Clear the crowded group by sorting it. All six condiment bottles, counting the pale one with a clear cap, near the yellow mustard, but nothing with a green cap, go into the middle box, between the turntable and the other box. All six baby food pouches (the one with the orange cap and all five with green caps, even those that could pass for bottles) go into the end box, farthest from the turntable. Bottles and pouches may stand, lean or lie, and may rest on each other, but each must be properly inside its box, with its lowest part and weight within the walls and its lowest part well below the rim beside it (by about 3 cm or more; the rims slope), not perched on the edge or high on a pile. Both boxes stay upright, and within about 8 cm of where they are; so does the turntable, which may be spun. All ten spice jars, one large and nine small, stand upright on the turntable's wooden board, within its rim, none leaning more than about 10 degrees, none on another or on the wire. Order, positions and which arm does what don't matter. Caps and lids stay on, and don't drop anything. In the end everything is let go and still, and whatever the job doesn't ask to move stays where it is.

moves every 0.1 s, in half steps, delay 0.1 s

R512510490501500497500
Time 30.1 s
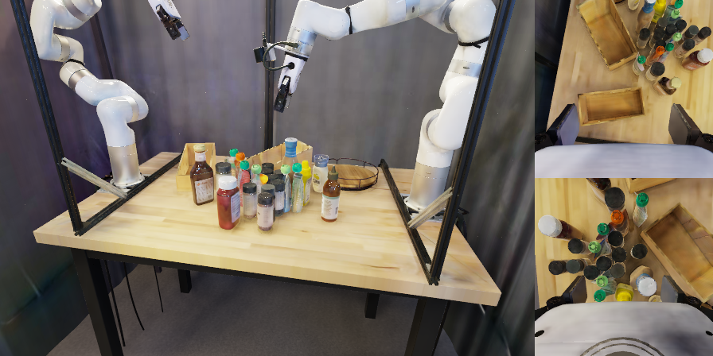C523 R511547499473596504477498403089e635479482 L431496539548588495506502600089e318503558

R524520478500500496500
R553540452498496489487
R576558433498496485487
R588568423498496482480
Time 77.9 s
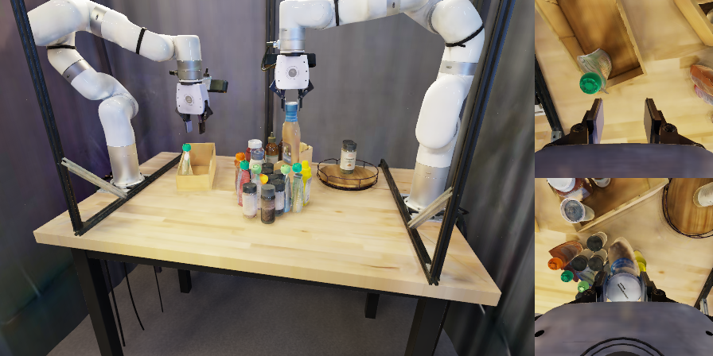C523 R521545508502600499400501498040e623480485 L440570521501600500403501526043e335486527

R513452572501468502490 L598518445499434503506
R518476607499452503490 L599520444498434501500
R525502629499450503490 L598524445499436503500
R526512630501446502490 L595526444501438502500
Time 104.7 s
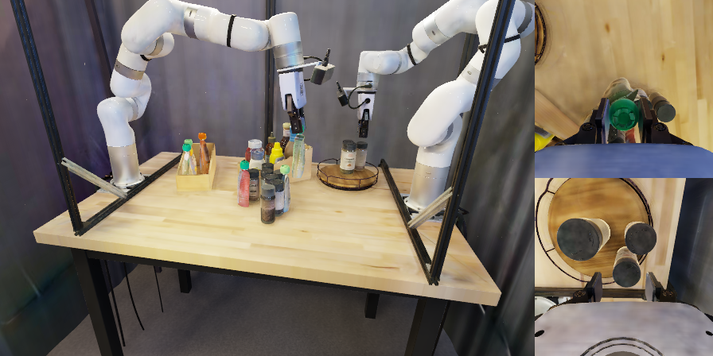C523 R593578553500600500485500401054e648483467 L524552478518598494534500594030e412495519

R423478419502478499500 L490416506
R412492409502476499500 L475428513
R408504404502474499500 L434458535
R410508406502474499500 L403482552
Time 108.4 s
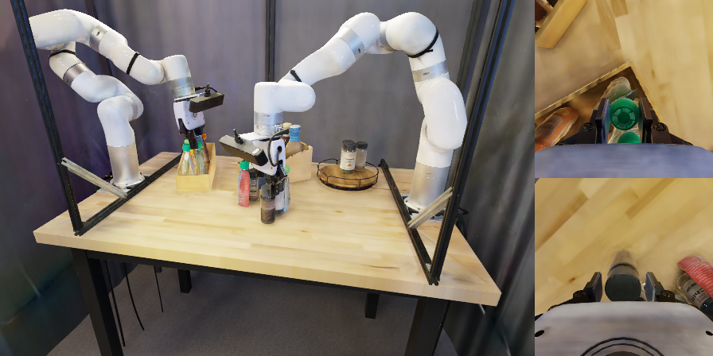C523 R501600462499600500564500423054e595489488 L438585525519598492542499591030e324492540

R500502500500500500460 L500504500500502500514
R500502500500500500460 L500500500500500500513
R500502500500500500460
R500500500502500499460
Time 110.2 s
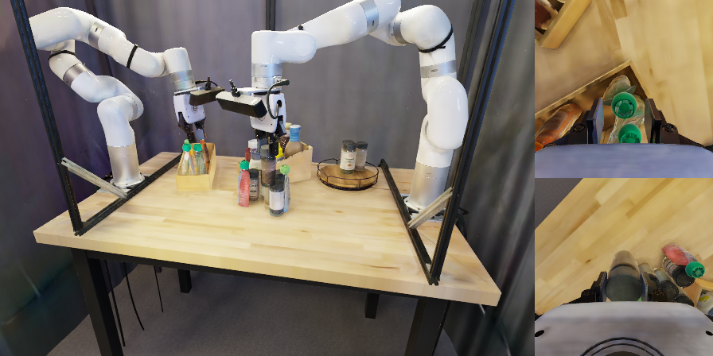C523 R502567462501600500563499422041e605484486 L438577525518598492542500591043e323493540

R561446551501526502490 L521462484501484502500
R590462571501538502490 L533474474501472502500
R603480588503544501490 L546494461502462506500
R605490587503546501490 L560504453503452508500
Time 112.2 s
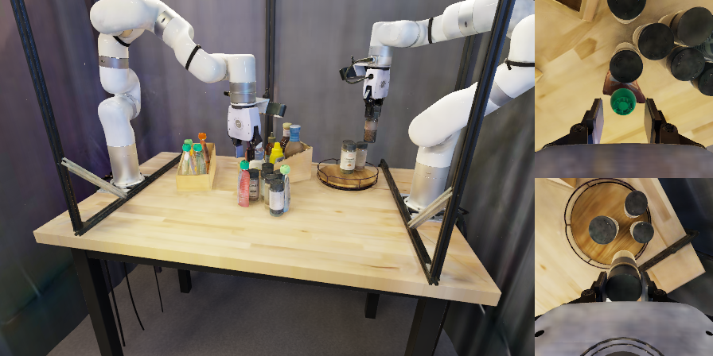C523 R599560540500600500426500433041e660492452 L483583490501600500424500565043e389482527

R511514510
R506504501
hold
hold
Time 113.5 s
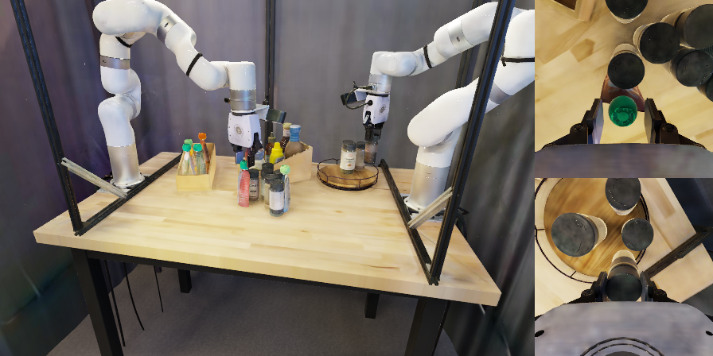C523 R602583542500600501423501436041e657490454 L483588490501600500424500565043e391482527

R501550497 L500510500
R500532500 L500508500
R500522500 L500506500
R499510503500500500514 L500504500498500501460
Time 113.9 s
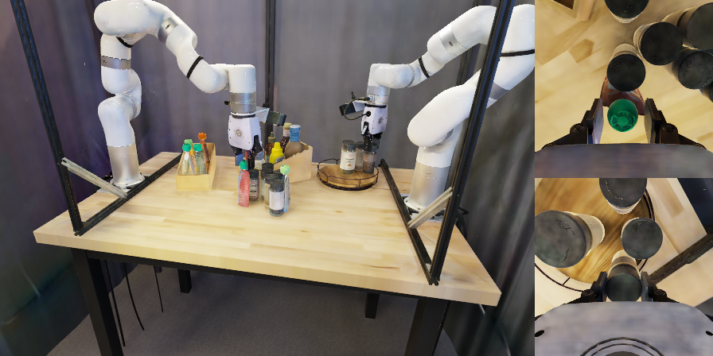C523 R602592543500600500423500436041e655487458 L483590490501600500424500565043e392483527

R500506500500500500514 L499502498498500501460
R500502500501500502512 L500500500500498500469
L500500500500498500471
L500500500500500500471
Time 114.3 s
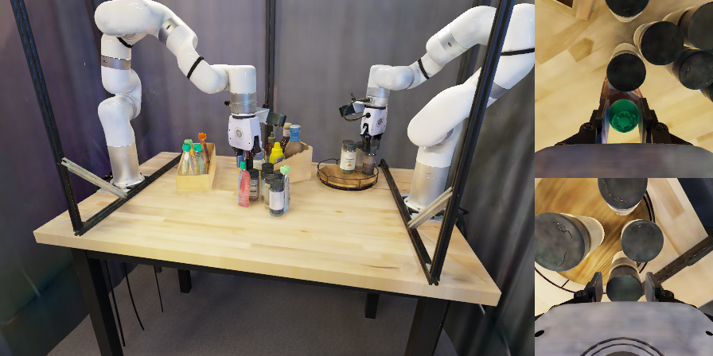C523 R602593543500600501423500436054e654487459 L483591490500600500423500564030e392483527

L500500500500500500471
hold
R498482504 L504480500
R495464508 L508458497
R493438507 L511424495
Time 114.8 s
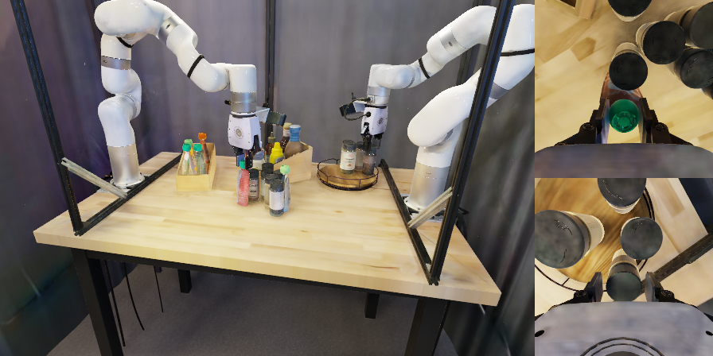C523 R602591543500600500423500437054e655488458 L483589490499600500423499564030e391482527

R494422502 L510404496
R470432493503494501500 L512396497
R449452483503488501500 L508398497
R421478465502480499500 L506398498
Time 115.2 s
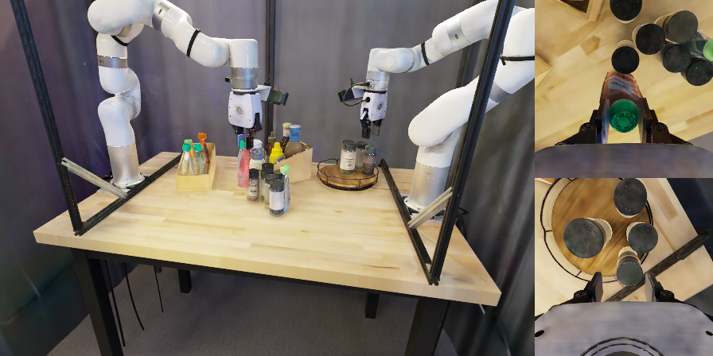C523 R597577541500600500425500434054e657489457 L483568490499600500423499564030e386481527

R398494456502476499500 L506398498
R392510450501472497500 L490410518500510496490
R391518451499472498500 L475420535498520497490
R389522452499474498500 L447440574499532498490
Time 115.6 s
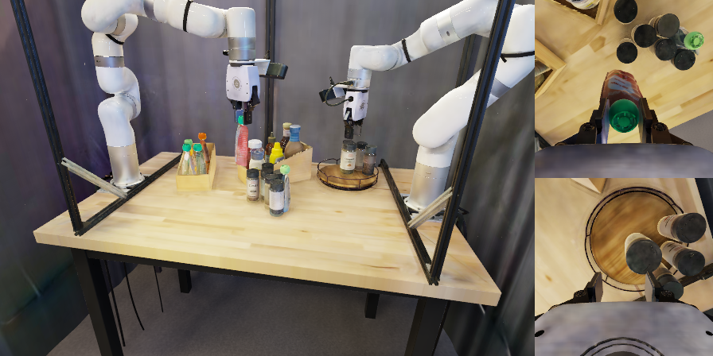C523 R577577532500600501436500423054e655486463 L481552492499600500428500569030e380480528

R389522452501474497500 L428456600501544497490
R386522451501474497500 L417472612502548499490
R385522452499474498500 L417480612500550500490
R385522452499474498500 L416486615500548500490
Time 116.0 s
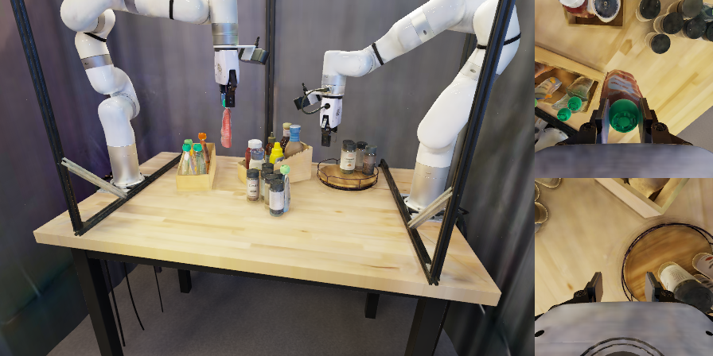C523 R554581523500600501452501413054e643481475 L467544512499600500458500591030e362478530

R384522451499474498500 L418486614499548498490
R382522449499474498505 L418486614499548498490
R382522449500474500505 L416486615499548498490
R382522449498474501500 L416488610499548498490
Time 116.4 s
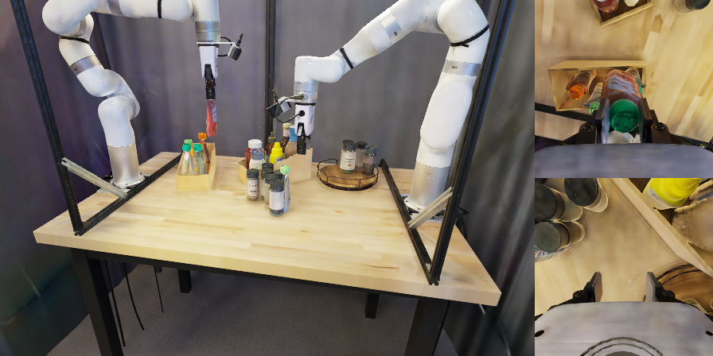C523 R530585513500600501468501405056e625480485 L449541536499600501498499600030e344482532

R382522449497474499500 L415492608499548498490
R381522450499474498500 L416514603499546498490
R380522448500476500500 L417534597497544499490
R393520454498478501500 L437564568498532501490
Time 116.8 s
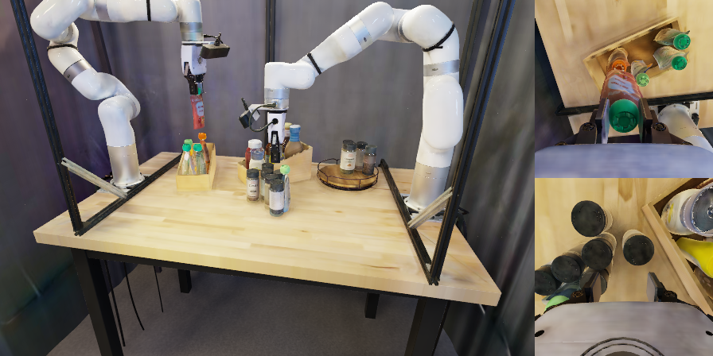C523 R503590502501600502489502401058e603486493 L430543562500600501541499591030e329488536

R406518460498480501500 L459584543497518499490
R435512472498488501500 L478572518497510502490
R461508480497492499500 L495550508
R483504492 L502524503
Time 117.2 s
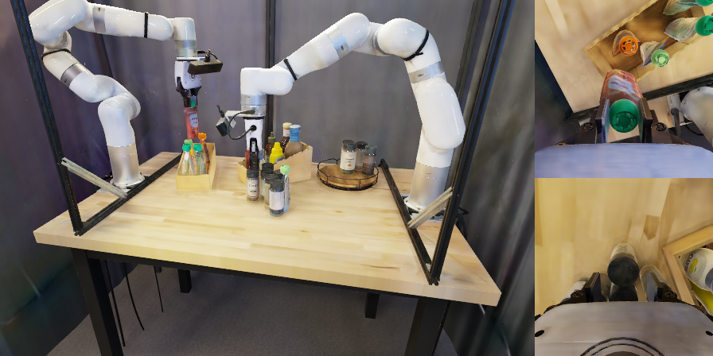C523 R490593497500600500499500400058e591492495 L425556568500600500548500587030e323492538

R492502495 L497508499
hold
hold
hold
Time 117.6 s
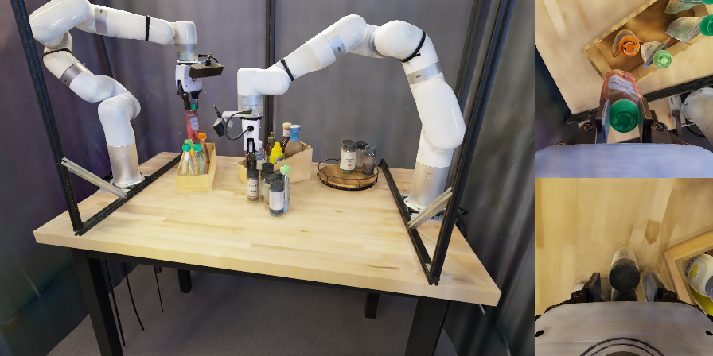C523 R489593496501600500500500400058e590493495 L425558568500600500548500587030e323492538

hold
R501504497 L499506498502496499490
R503508498 L498512497502490499490
R504514500 L492530495500490500490
R504518500 L492546495500490500490
R504520500 L490570495499492503490
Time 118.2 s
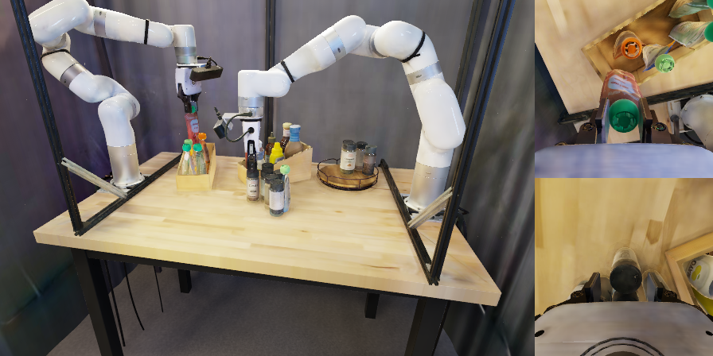C523 R489595496500600500500500400058e589494495 L425562567501600501543499590030e323493537

R504520500 L491588496
R502516499 L492596495
R500514500 L495592496
R500512500 L496572498
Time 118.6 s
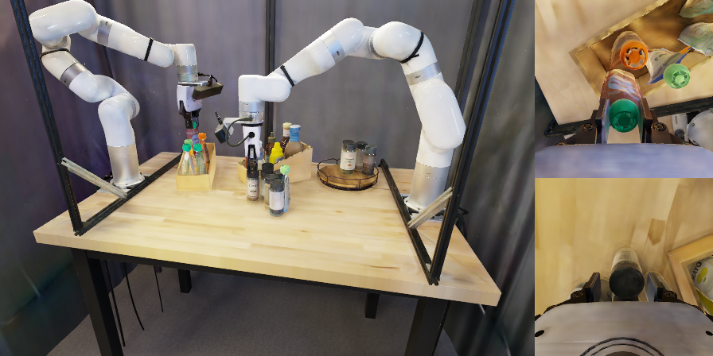C523 R489598496500600500500500400058e589494495 L425581567501600501541498591030e324491537

R501510502 L496552498
R501508502 L500532500
R500506500 L502522499
R500504500501500502460 L503512501500500500514
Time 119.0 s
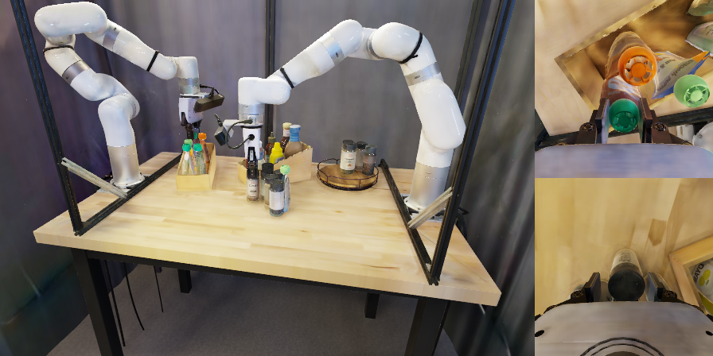C523 R489600496501600500500500400058e588495496 L425588567500600501540499591030e328489538

R500502500501500502460 L498506501500500500514
R503502501500500500460 L498502501500500500513
R501502502500500500460
R501500502500500500460
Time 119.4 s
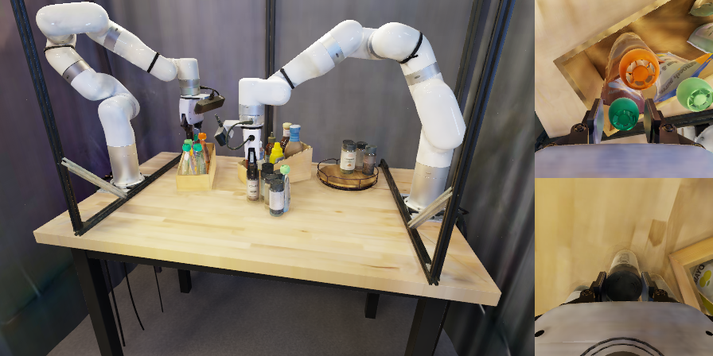C523 R489600496500600500500500400043e588495495 L425589567500600501541499591043e329489538

R501500502500502500460
hold
R497480499
R493460500
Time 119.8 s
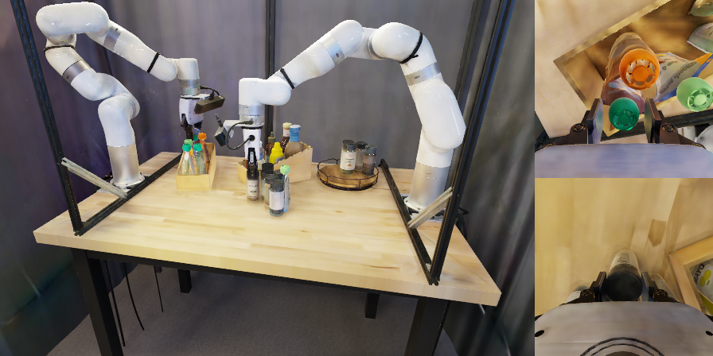C523 R489600496500600500500500400043e589494495 L425589567500600501541499591043e329489538

R488426500
R490406499
R488398500
R489398502
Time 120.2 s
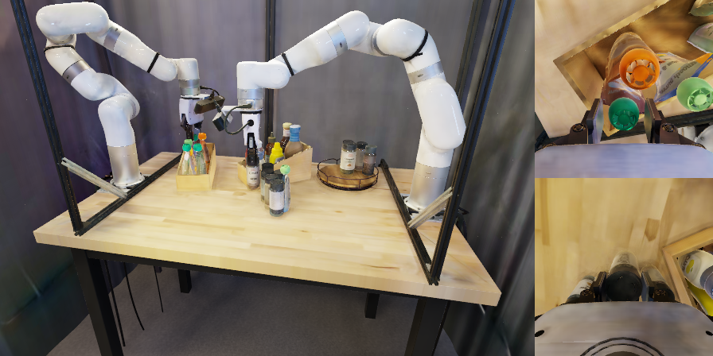C523 R489586496501600500500500400043e591492494 L425589567500600501541499591043e329489538

R494400502 L502500499
R494398499 L503498501
R511412510 L504478500
R527424521 L507458500
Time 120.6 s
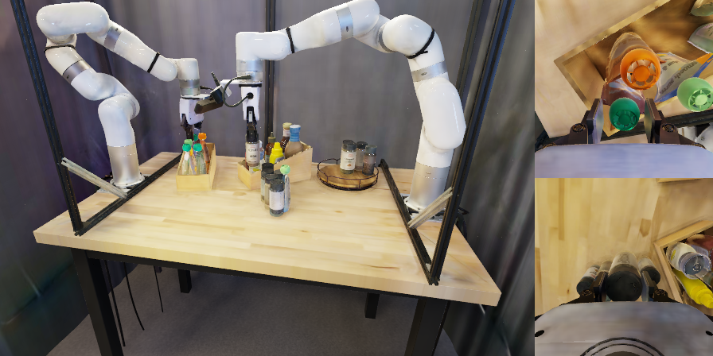C523 R489566496501600500500500400043e596489493 L425588567499600501541500591043e329489538

R566450553501504502490 L512432500
R594470573501506502490 L510416496
R611490586502510499490 L532428472501504494500
R610498584500510500490 L555450449501506497500
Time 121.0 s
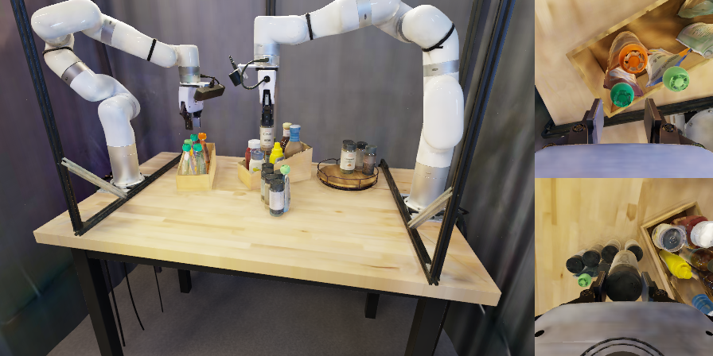C523 R506557509500600500497500400043e611483490 L428574565500600500541500591043e328489539

R612504583500508500490 L573476425500508500500
R611506586502510499490 L592492413502510499500
R610508584500510500490 L593506408501510502500
R608508585500508500490 L596510408501510502500
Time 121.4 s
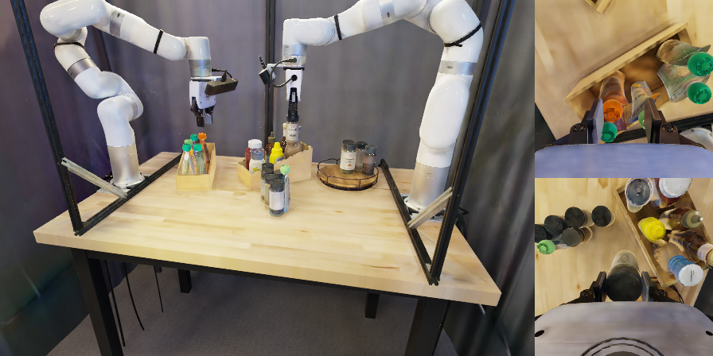C523 R529559526500600500493500400043e626480485 L446571547501600500546500589043e341484541

R611506586500510500490 L597512410501510502505
R607506583500510500490 L599512409501510502505
R608508585500510500490 L602512407501510502505
R608508585498510501490 L603512404501510502500
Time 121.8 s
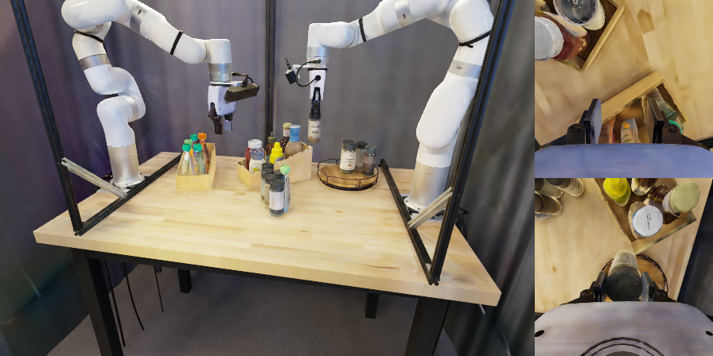C523 R548560542500600500488500401043e635479482 L464573530500600500551500586047e361479538

R601506578498508501490 L603512404502510499500
R592506570500508500490 L604512406502510499500
R562504549501506502490 L603512404500510500500
R539502532 L604512403500510500500
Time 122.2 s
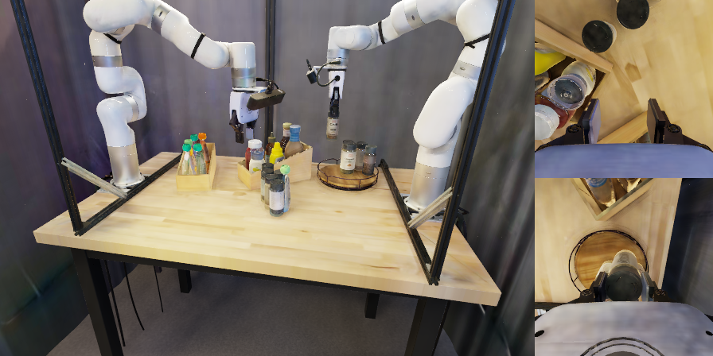C523 R568562557500600500484500401043e639480480 L485575511500600500557500582049e383481528

R517500513 L604514403500510500505
R508500505 L604516403500510500505
R500498500 L594520410499508498500
L585524418499508498500
